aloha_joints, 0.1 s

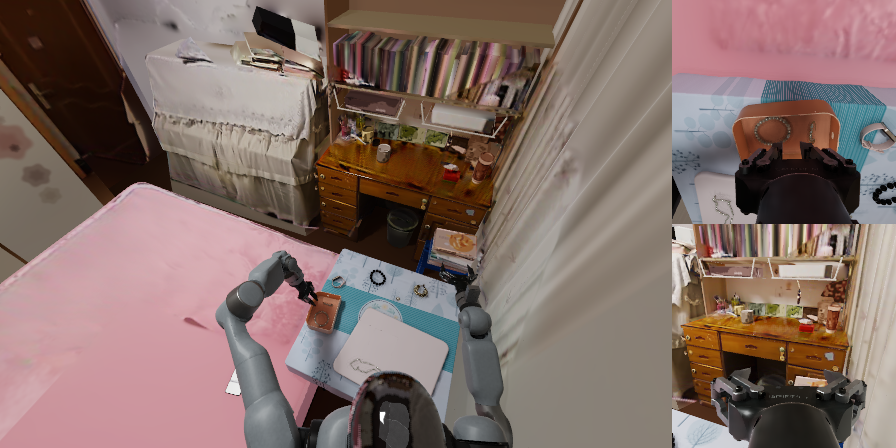R joints -59 64 34 103 28 -34 5, 654 -394 281, 97 -9 -24, -9 -100 0, 102. L joints -27 -59 115 -53 123 21 -59, 563 217 87, -12 -39 -91, 95 -31 0, 25. Camera -46 66 1332, 66 4 -75, 2 -100 -3
[-0.475, -1.030, 2.009, -0.923, 2.150, 0.365, -1.024, 0.25, -1.038, 1.110, 0.596, 1.789, 0.483, -0.602, 0.096, 1.00]

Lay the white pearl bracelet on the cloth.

[-0.471, -1.030, 2.006, -0.927, 2.155, 0.361, -1.021, 0.25, -1.038, 1.110, 0.596, 1.789, 0.483, -0.602, 0.096, 1.00]
